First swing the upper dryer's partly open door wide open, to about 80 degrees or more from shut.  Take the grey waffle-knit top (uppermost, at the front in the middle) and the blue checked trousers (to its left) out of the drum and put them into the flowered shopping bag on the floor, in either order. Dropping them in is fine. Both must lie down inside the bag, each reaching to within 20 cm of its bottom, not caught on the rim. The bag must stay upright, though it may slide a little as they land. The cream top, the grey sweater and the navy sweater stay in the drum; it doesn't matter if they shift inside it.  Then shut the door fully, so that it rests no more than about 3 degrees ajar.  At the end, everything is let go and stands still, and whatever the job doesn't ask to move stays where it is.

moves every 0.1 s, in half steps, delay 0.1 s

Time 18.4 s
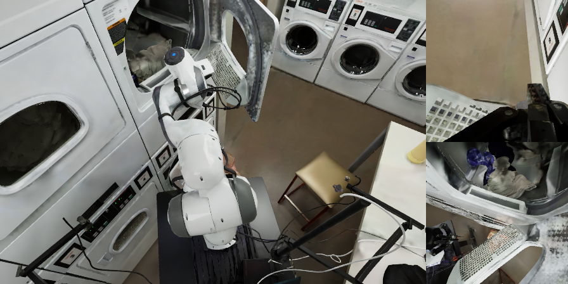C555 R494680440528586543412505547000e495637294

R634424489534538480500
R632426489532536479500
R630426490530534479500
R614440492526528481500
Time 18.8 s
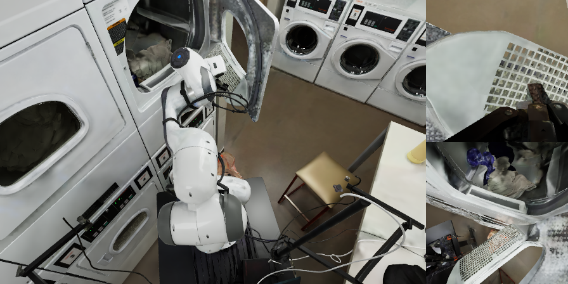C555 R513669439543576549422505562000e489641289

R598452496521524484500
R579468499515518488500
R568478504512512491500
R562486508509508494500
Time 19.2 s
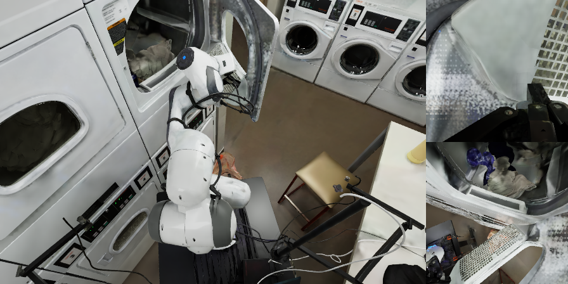C555 R524663439552570549428505569000e484642289

R561492512507506496500
R561496517
R560498521
R561500525
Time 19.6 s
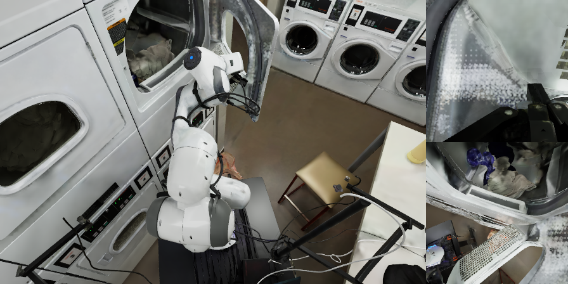C555 R532662440554568550430503572000e483641291

R561498527
R578496535499498496500
R594494541
R585494537
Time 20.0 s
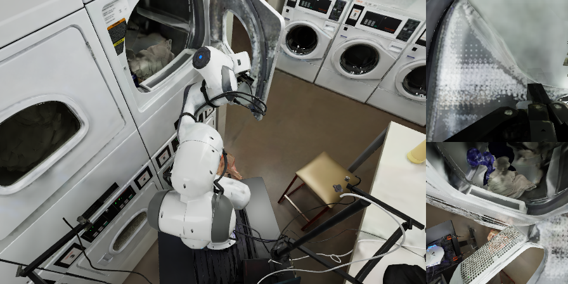C555 R539662443554568550430502572000e484638294

R593492543
R596492548497498497500
R599490550
R605490557497496497500
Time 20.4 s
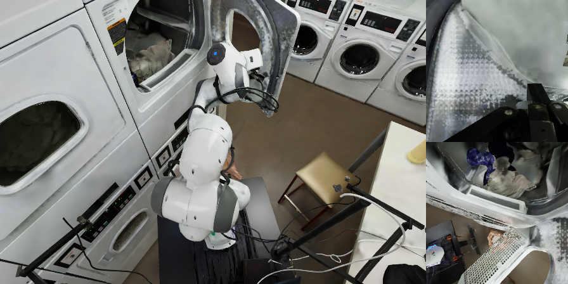C555 R549663447553568550430502571000e486635300

R608490562496496495500
R606490562496496495500
R605490567496496495500
R604490571496496495500
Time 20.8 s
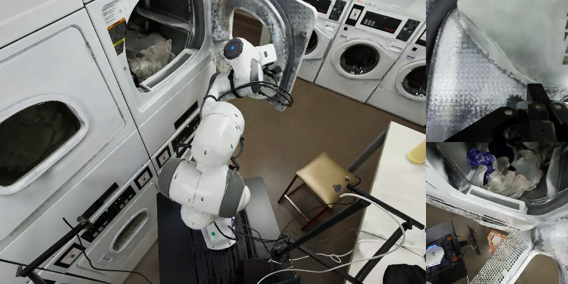C555 R562663455552569551429502570000e491629310

R600490570496498495500
R599490575498498494500
R598490577499496496500
R593490574499496496500
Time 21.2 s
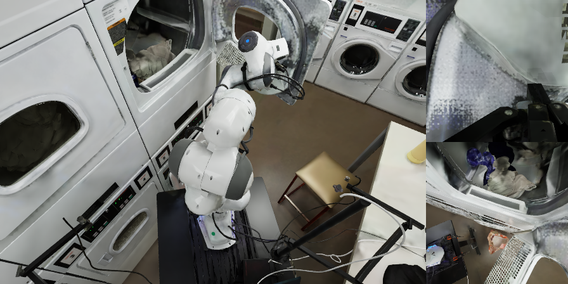C555 R574663463552569550428503570000e497626320

R575490561
R563490555
R552488548
R547488543
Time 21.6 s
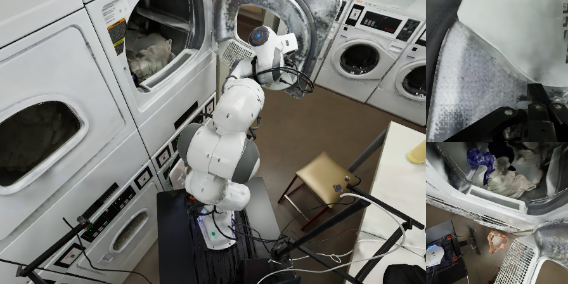C555 R582663470552569550428504570000e501624330

R542488538501494498500
R539488535
R533488530
R530488527
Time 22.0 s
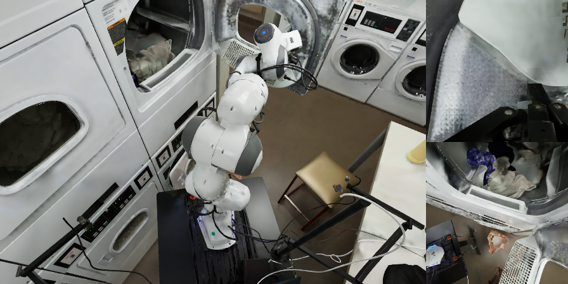C555 R587663474552569550428504569000e503624334

R528488526
R526488526
R525488524
R520490521
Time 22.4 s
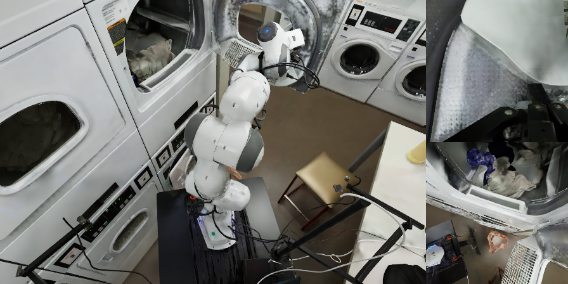C555 R589663476552569550428504569000e504624337

R517490516
R512490513
R511490511
R509490510
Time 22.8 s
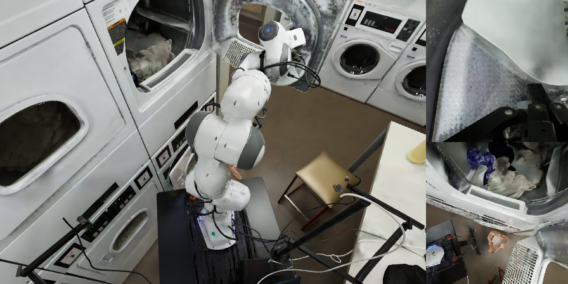C555 R590663477552569550428505569000e505624338

R509490510
R509490510
R506492509
R504496505
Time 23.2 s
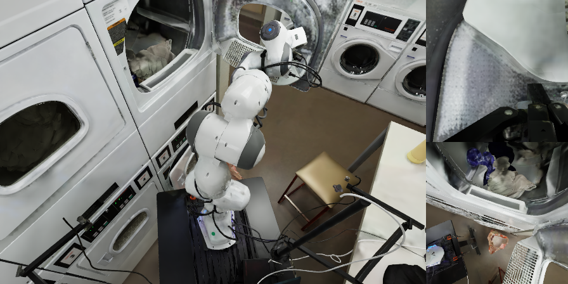C555 R591662477552568551427504568000e505624339

hold
hold
hold
hold
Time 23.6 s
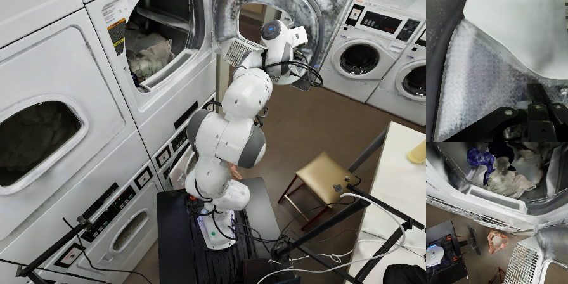C555 R591662478552568552427504568000e506624339

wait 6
R467500494499490504500
R437500490496480507500
R434500487495480505500
R421500476493476506500
R411506468491474506500
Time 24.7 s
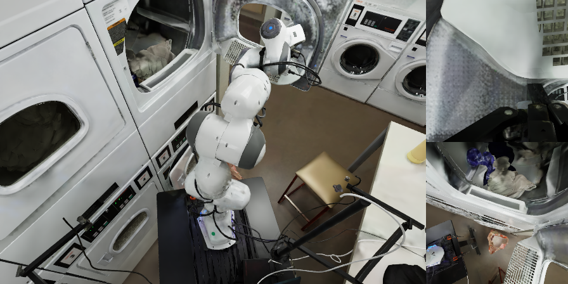C555 R584661480545569556421503561000e505624337

R403508464490472509500
R395508464490470509500
R393508465490470509500
R395510466489470507500
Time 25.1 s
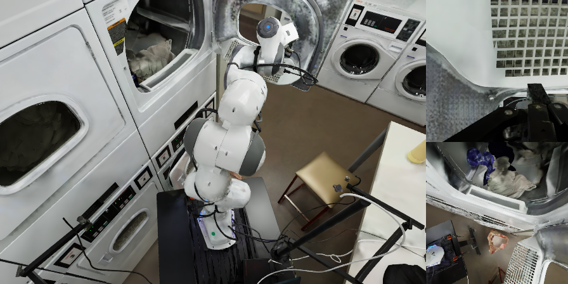C555 R570660479534573560412501548000e504624331

R395510473489472507500
R396512476491472505500
R399512480491474505500
R399512486491476505540
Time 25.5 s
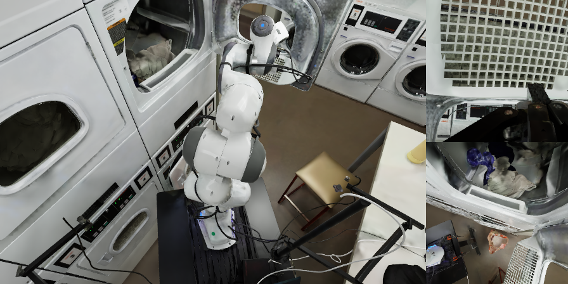C555 R555660479524575562406500535000e504625327

R399512488493476504540
R402510491493478504540
R401510494493478504540
R399510496493480504540
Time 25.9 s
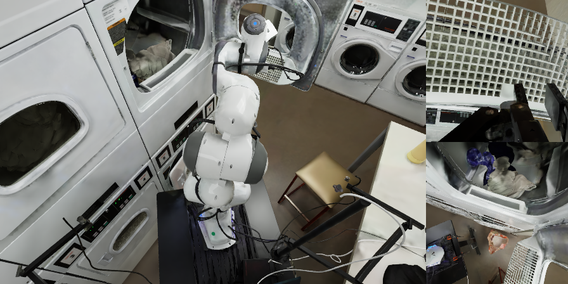C555 R543660480516577562403499526026e505625325

R402508498494480502540
R403508502494482502540
R404508505494482502539
R407508507494482502530
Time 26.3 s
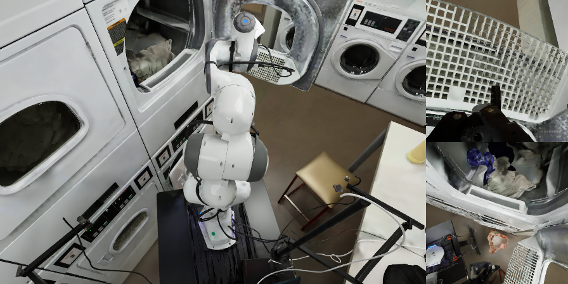C555 R526660483507577563401497514067e505625325

R408508511494482502520
R409508516494482502511
R412508520494482500500
R412508526494482500500
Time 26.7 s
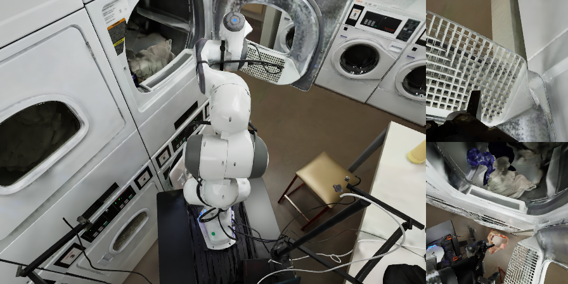C555 R512661485500578563400496505088e505625327

R410508529494480500500
R413508530494480500500
R411508532494480500500
R412510534496478499500
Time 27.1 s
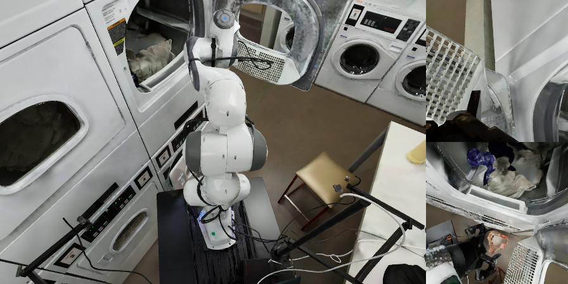C555 R499662489493578562400495495088e505624331

R414510534496478499500
R412512536496476499500
R411512539498476501500
R413512540498476501500
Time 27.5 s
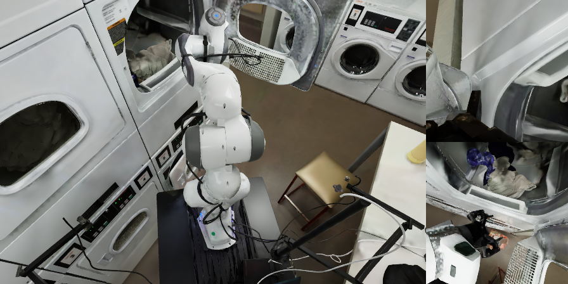C555 R485664494485579560402494483088e504624337

R414514542500474500500
R413516546499474498500
R415516546499474498500
R414516548502472499500
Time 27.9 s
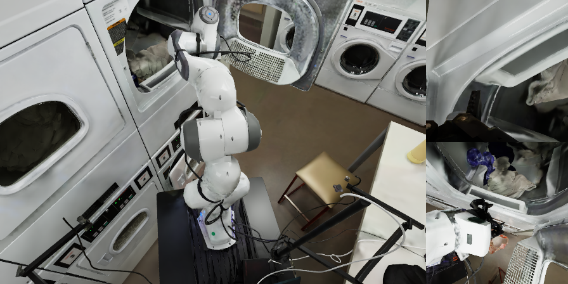C555 R472666499477579557405494470088e502624344

R412518551502470499500
R416518550502470499500
R414520550502470499500
R412522549502468499500
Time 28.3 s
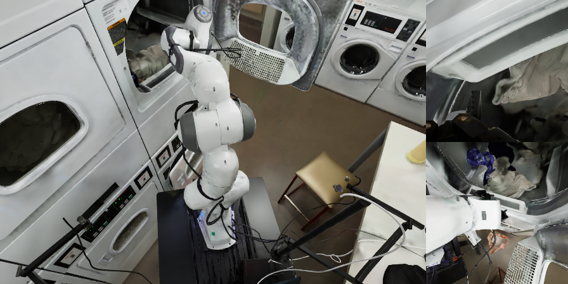C555 R460669504468578554411494456088e500625352

R415524546499468498500
R414526542499466498500
R412528541499464496500
R419526537497466497500
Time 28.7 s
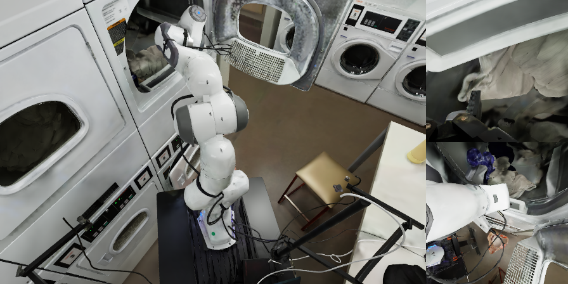C555 R449673509460577550418495443088e496627360

R418530535497464497500
R416532533498460494500
R429528530499466496500
R427534528498464494500
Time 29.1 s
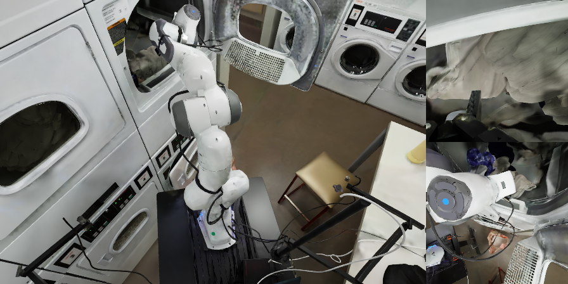C555 R437677513454578543429496430088e492631369

R424538527498460494500
R441530520496466495500
R444530522498466494500
R449528520498468494500
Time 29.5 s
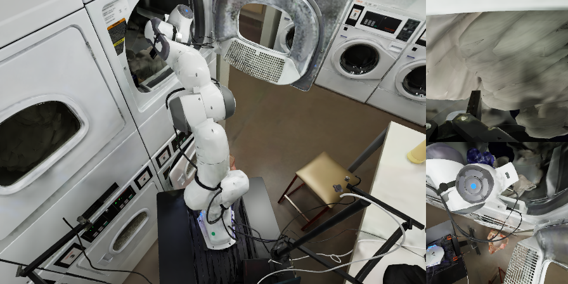C555 R425684516449579533444499417088e489636379

R451526518498470494500
R464518514497478497500
R472516512497480497500
R478514510497482497500
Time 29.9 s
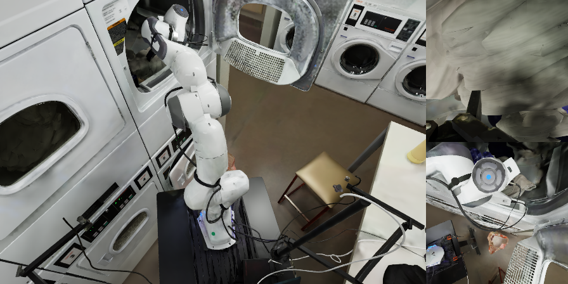C555 R418688518447581527455500411088e486641385

R479512508497482497500
R483512507497486497500
R485512506499488496500
R489512505499488496500
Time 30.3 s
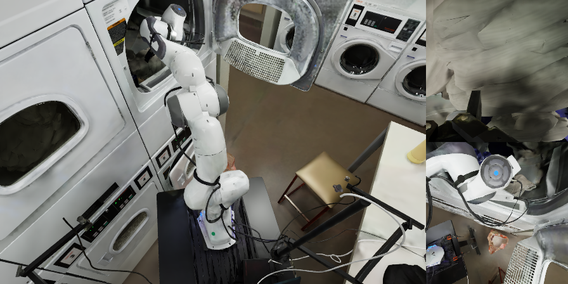C555 R415689519446581524461501408088e485644389

R491512505497488497500
R491510505497488497500
R495508504497492497500
R501506504497494497500
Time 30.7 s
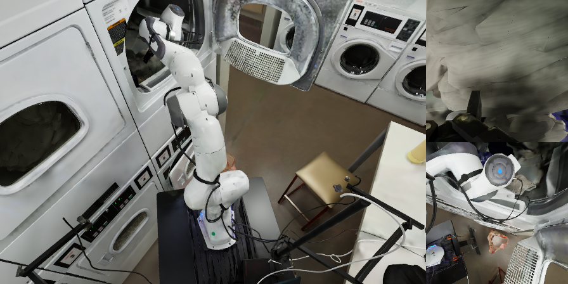C555 R412691519445581521466502406088e484646391

R504502501
R508500500
R510500497
R510502497
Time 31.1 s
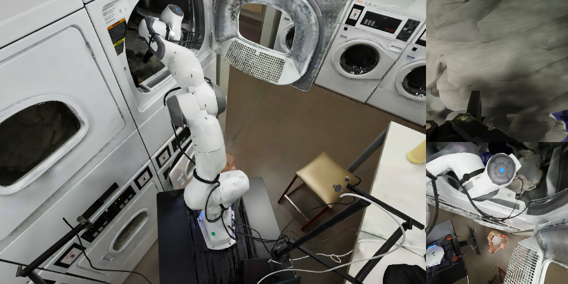C555 R412691520445581520467501406088e484648392

R510502499
R506502500
hold
hold
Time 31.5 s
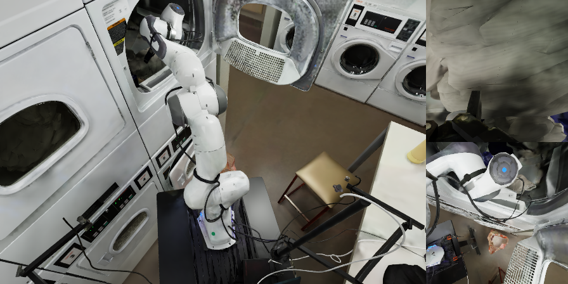C555 R413691520446582519468501405088e484648393

hold
hold
hold
hold
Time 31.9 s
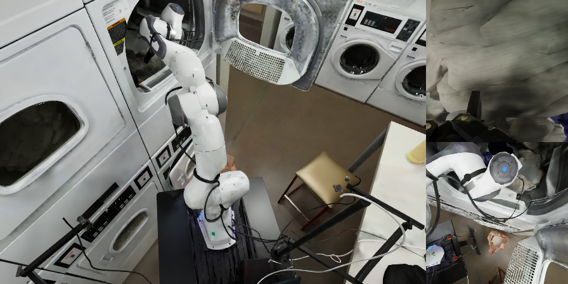C555 R413691520446582519468501405088e484648393

hold
R489518505500502500477
R480536510500502500477
R473548514500502500481
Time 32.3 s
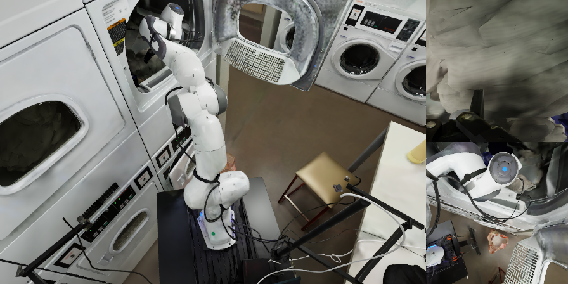C555 R412692520446582519468500405079e484649393

R468554519502502499491
R469548523
R471540522
R477526521
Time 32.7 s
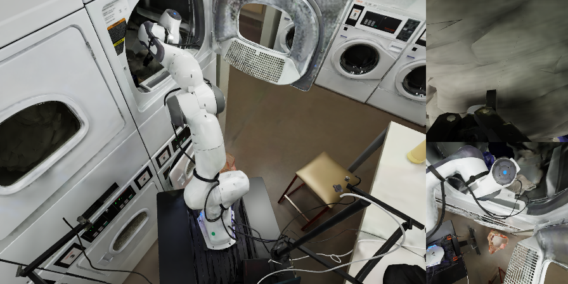C555 R409700520446583517468499405065e482651395

R481518520504504501500
R488512518
R492510517
R493508514
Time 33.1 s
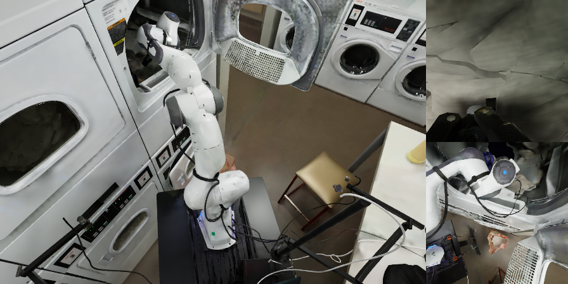C555 R407702521446583517468499405065e481653397

R493508514
R493508514504502501460
R493508514504502501460
R495508512502502501460
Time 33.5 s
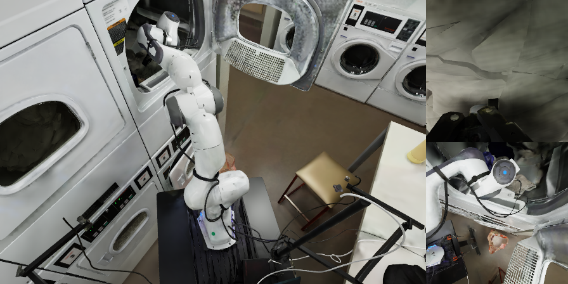C555 R407702522446583518467499406057e481653397

R494508508502502501460
R497502503501500502460
R498500501500500500460
R500500500500500500460
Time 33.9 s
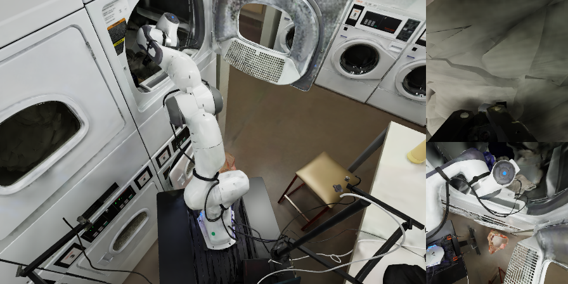C555 R406703523446582519467500406051e481654397

hold
hold
hold
hold
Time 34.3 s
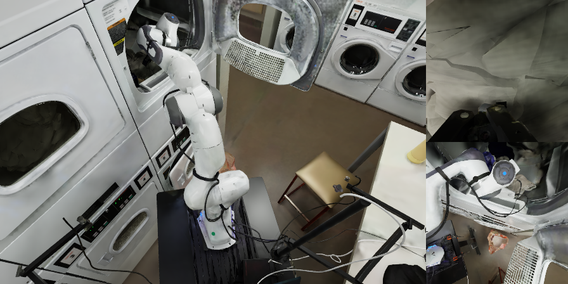C555 R406703523446582519467500406051e481654397

R506470498502504508490
R514442496504506515490
R523406494507508525490
R535378482507510533490
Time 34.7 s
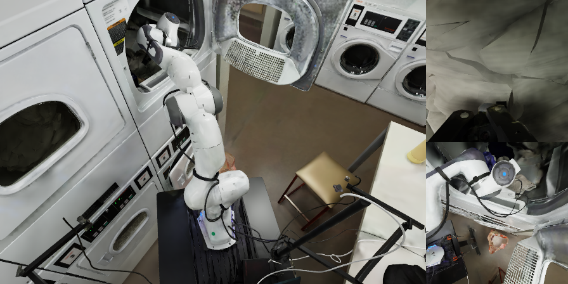C555 R406700525444580522464501407050e481653397

R547360468508510535490
R554356454509510535490
R558360445511510532490
R560364438510512530490
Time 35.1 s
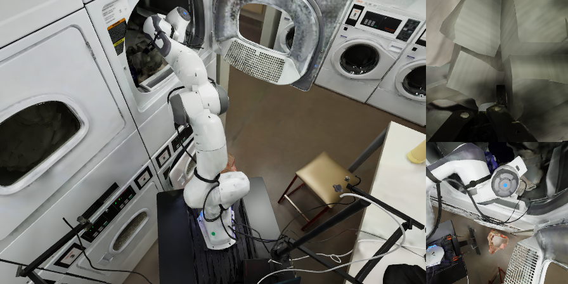C555 R411683527434569530457498410050e486648393

R563372433509512526490
R566376430509514525490
R567378428511516524490
R569378427513516524490
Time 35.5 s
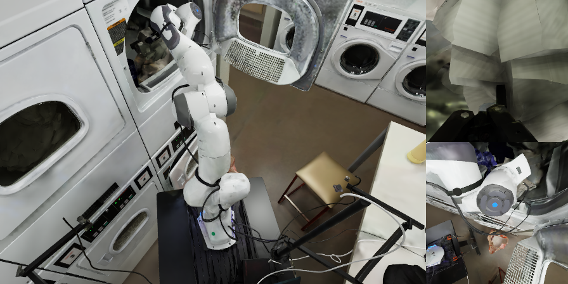C555 R420663524428556540448494415050e492638382

R551412434511510516490
R532448442506504509490
R516476452505500505490
R505490464
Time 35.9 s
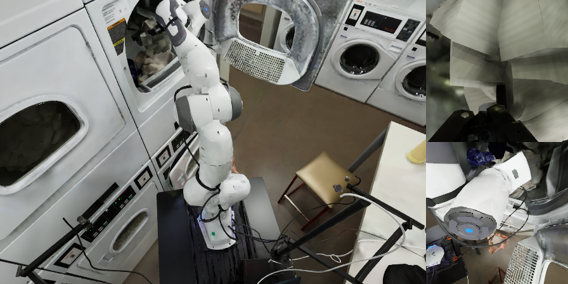C555 R426653520427550546444493418050e494633374

R504492468
R504486470
R507484471
R506486476
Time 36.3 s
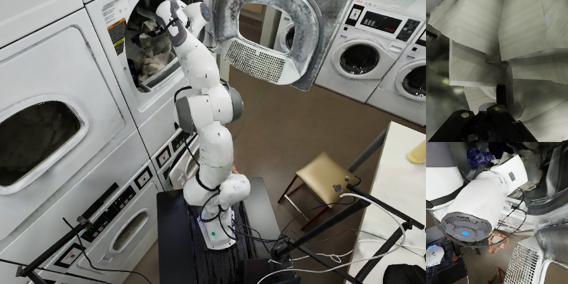C555 R426653518426549546444494417050e495632372

R504494484
R502500493
R500504500
R498504507
